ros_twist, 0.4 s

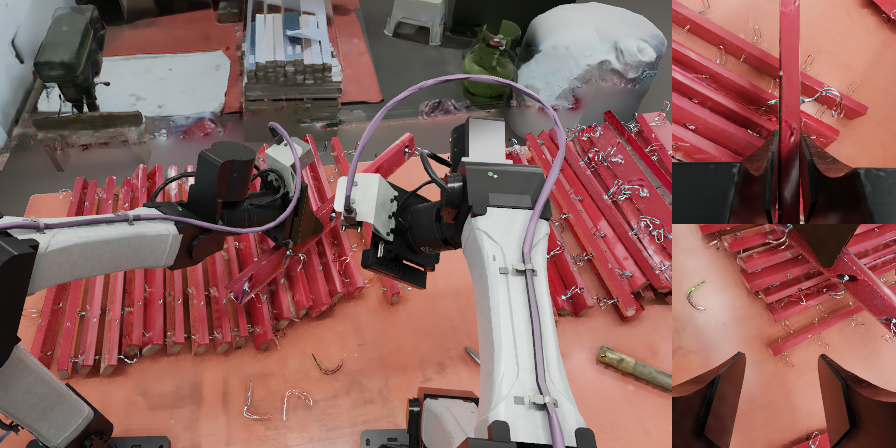R 208 -169 227, 36 64 -68, 93 -17 33, 60. L 323 -73 146, 50 -75 -42, -76 -62 20, 15. Camera -182 -95 764, 63 -2 -78, -3 -100 0

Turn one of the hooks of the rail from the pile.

right_twist: {linear: {x: 0.016, y: 0.077, z: -0.057}, angular: {x: 0.26, y: 0.31, z: -0.03}}
right_gripper: {position: 0.064}
left_twist: {linear: {x: 0.032, y: -0.027, z: 0.011}, angular: {x: -0.60, y: 0.42, z: 0.82}}
left_gripper: {position: 0.000}
